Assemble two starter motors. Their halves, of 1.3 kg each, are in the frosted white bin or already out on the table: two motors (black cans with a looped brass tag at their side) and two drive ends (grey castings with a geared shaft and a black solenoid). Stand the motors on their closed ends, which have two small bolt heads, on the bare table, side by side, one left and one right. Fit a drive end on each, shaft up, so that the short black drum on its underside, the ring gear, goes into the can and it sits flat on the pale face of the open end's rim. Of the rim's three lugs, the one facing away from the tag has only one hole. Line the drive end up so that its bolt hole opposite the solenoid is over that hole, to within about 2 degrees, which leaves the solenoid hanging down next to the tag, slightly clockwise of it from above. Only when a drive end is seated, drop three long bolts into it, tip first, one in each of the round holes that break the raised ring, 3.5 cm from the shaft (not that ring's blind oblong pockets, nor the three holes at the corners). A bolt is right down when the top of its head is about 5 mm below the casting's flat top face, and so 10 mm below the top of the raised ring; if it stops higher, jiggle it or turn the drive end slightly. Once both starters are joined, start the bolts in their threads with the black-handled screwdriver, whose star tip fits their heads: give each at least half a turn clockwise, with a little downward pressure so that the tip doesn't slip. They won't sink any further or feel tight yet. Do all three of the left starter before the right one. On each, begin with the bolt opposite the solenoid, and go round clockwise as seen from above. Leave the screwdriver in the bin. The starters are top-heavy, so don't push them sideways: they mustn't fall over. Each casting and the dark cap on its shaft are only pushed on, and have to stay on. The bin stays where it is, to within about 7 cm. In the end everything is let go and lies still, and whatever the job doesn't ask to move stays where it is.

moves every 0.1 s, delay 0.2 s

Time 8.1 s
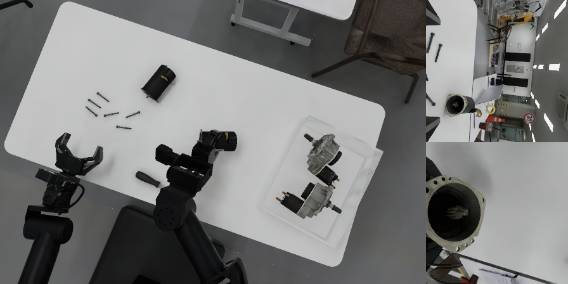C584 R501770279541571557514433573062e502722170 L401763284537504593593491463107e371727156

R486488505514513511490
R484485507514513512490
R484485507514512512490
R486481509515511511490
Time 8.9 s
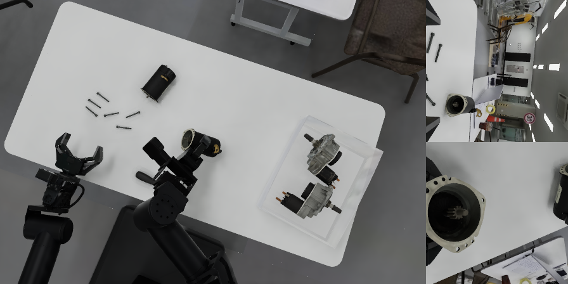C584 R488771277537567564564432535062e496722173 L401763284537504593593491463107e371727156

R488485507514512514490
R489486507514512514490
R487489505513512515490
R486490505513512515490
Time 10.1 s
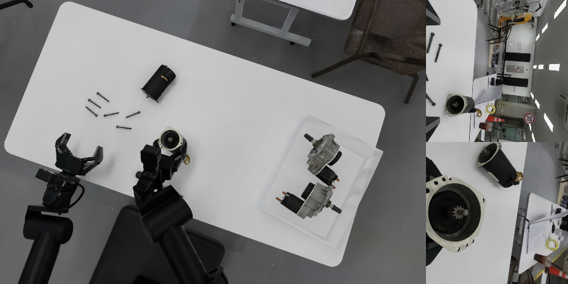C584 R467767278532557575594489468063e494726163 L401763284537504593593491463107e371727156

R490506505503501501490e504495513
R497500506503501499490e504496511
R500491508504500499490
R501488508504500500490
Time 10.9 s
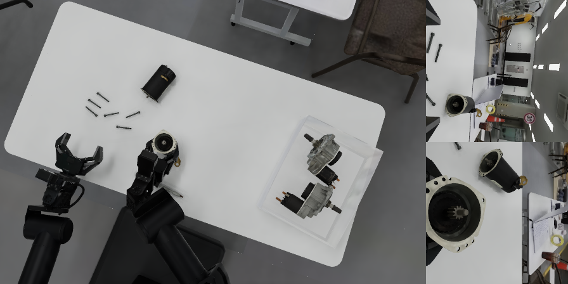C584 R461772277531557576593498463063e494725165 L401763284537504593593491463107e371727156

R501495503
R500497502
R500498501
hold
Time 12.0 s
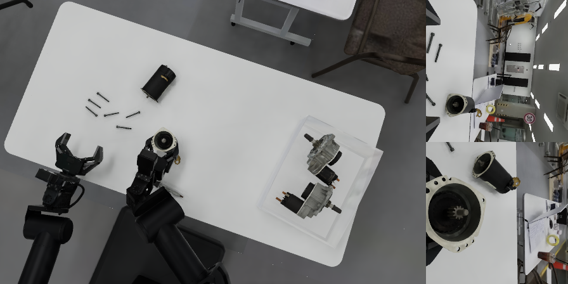C584 R462770279531555578593500463063e494725166 L401763284537504593593491463107e371727156

R498508499e508495510
R501506499
R503506499
R501508498
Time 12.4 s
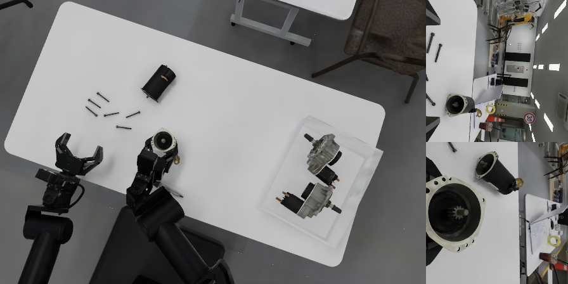C584 R461772279531555578593500463063e496724168 L401763284537504593593491463107e371727156

R501508498
R499506499e505496508
R498505499e506495509
R501504500
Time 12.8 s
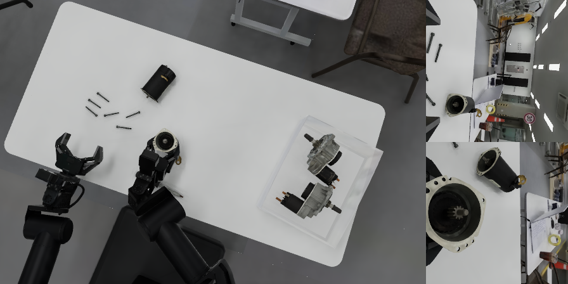C584 R461774279531555578593500463063e496724169 L401763284537504593593491463107e371727156

R503506499
R503507498
R502508497
R501509497e504497506
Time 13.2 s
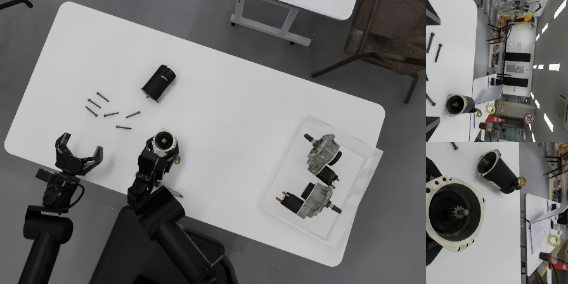C584 R461775279531554578593500463062e497723171 L401763284537504593593491463107e371727156

R501509496e504497506
R502509496497499498490
R503509495497500499490
R503509495
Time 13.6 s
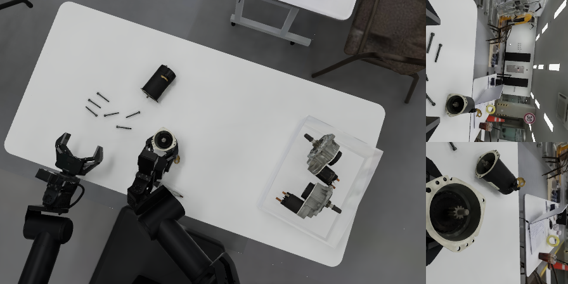C584 R461774280531553579593501463062e498722172 L401763284537504593593491463107e371727156

R503509495
R503508495
R503508496
R502507496
R500500500500500500490
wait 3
R500501500500500500526
R500501500500500500526
R500500500500500500523
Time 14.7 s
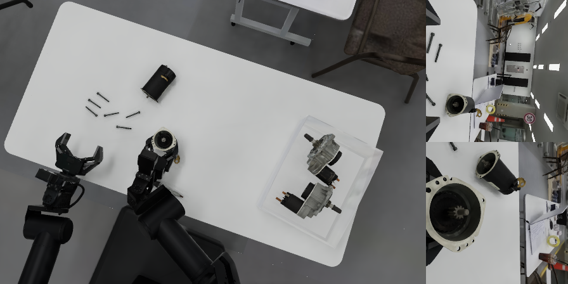C584 R461774280531554579593500463062e498722173 L401763284537504593593491463107e371727156

R499500500500500500507
hold
hold
hold
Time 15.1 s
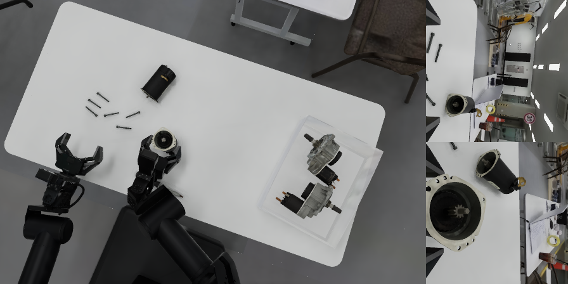C584 R461775280531554578593500463088e499722172 L401763284537504593593491463107e371727156

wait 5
R496493490
R493486480
R492478468
R494473461
R512472466
R531473473
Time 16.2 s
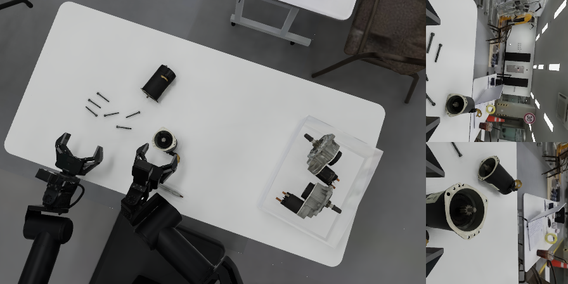C584 R459767270532553578593500462088e504723168 L401763284537504593593491463107e371727156

R550481479
R554488482
R557496482e540490465
R557498483e536488462
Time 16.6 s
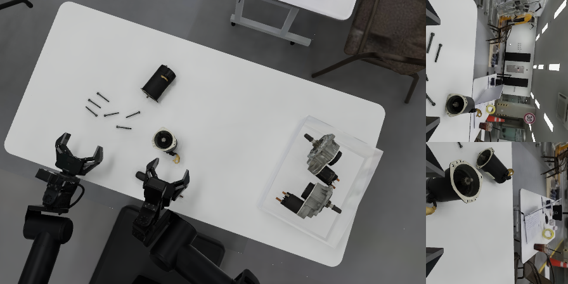C584 R472758260531554579593501463088e519721158 L401763284537504593593491463107e371727156

R558501481498501500500
R558500481
R558499482494503501500
R558500481489505501500
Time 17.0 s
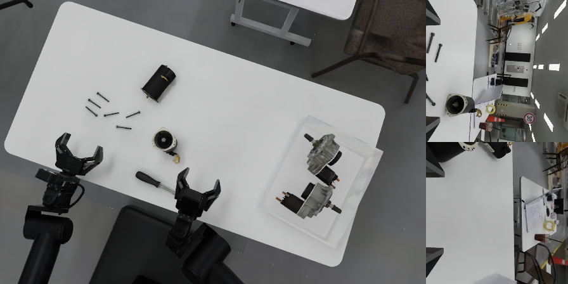C584 R491758253531555578593500463088e533716147 L401763284537504593593491463107e371727156

R558497483488506501500
R559496484487506501500e523475486
R560496484487506501500e520475489
R559496484486507502500
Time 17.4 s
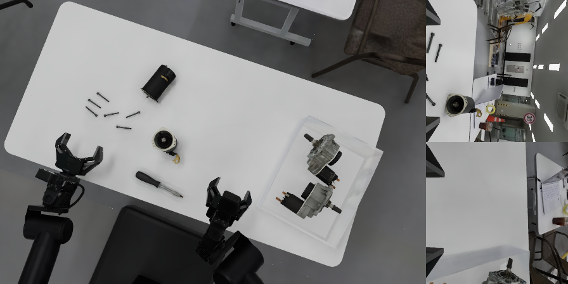C584 R517759244533568565590497457088e547704138 L401763284537504593593491463107e371727156

R560497484485507501500
R561495486486507500500
R561496485486507501500
R560496484487507501500
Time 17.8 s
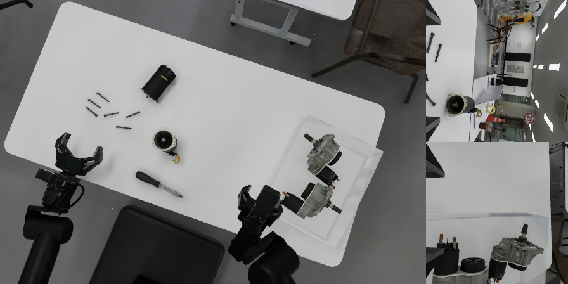C584 R539759236535582545586490451088e554694135 L401763284537504593593491463107e371727156

R558498487490506500500
R554501488491505501500
R541509493494503501500
R531514500
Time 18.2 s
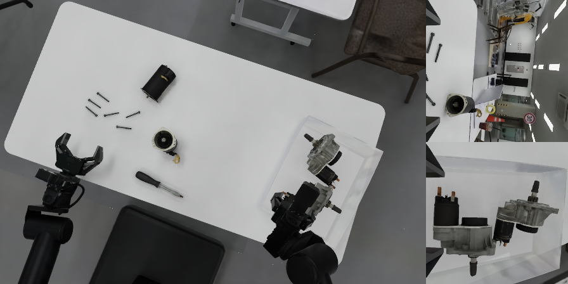C584 R562760229536590526582482446088e558687136 L401763284537504593593491463107e371727156

R513512500
R504504499
R500500501
hold
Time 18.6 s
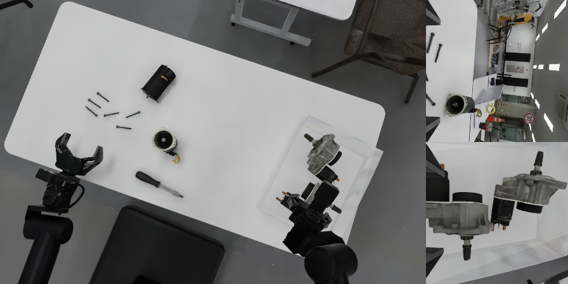C584 R572764228536591522581481445088e559686138 L401763284537504593593491463107e371727156

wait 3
R505512502501502500500
R510525504502503501500
R510530504
R510528504
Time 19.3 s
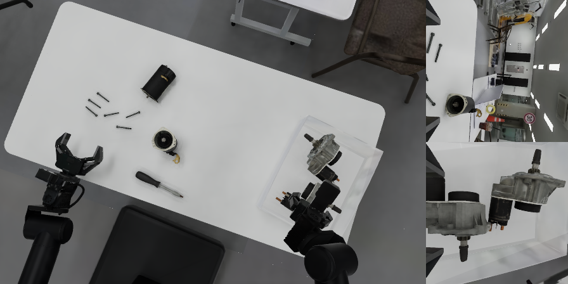C584 R574767229536590523581482444088e558687139 L401763284537504593593491463107e371727156

R507520504
R505513503
R503506502
R501501501
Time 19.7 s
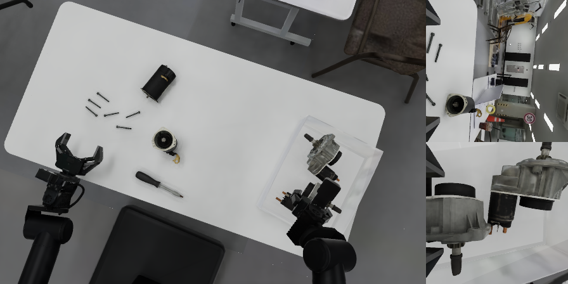C584 R577777231536591523580483443088e556691142 L401763284537504593593491463107e371727156

R500500501500501500460
R500500501500501500460
R500500501501500500460
R500500500501500500460
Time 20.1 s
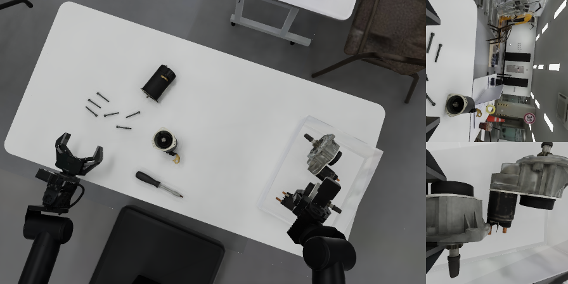C584 R578778231536591522580482443076e555692143 L401763284537504593593491463107e371727156

R500500500500500500460
R500500500500500500460
hold
hold
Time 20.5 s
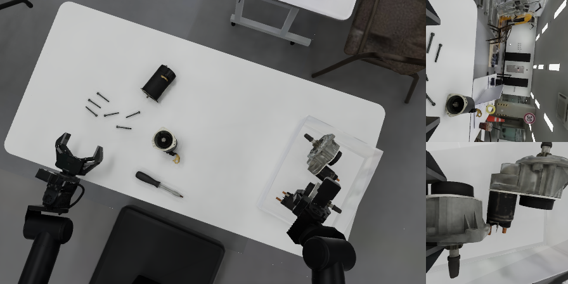C584 R578778231536590523580483443075e556692143 L401763284537504593593491463107e371727156

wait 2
R500487500
R500475500
R500457505502497496490 Le482498504
R500444510503494492490 Le477497506
R491444513503489489490 L502502498
R486448514504486487490
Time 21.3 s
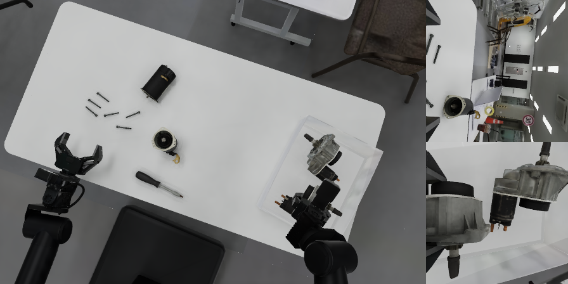C584 R575769229537590522582480446075e557688141 L400763284537504593593491464107e368727157

R484454513504485487490 Le478496508
R485458512503485486490 Le472494510
R483462512503486485490 L502501499
R481465513504486485490
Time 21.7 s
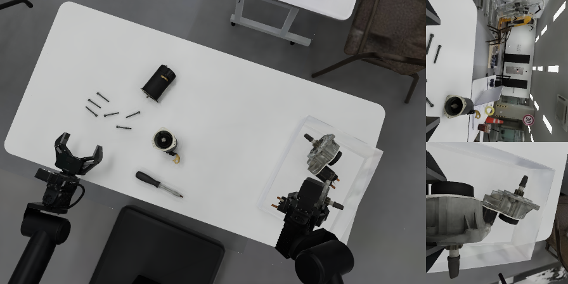C584 R568752233546583532587467462075e560683138 L400763284537504593593491464107e363726159

R479469513504486486490 Le478495510
R479472512504486486490 Le475494512
R478476513505486485490 L516495494497506495500
R476478514505486485490 L529488490495510489500
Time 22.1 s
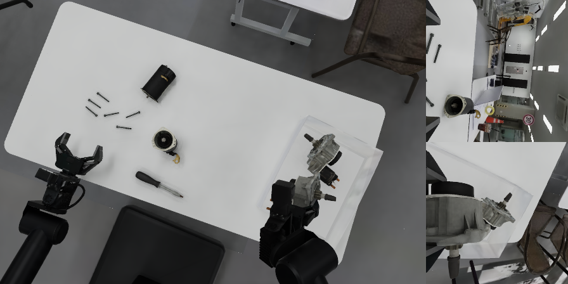C584 R560743235552574543585453478075e560682139 L400763284536504593593491464107e359725161

R475482513505486486490 L538482487492514484493
R475483514506486486490 L540482487489517482493e475491511
R475485513506486485490e494512507 L540482486488519482491e473491516
R474487513506486486490e494513507 L539484486486520483494
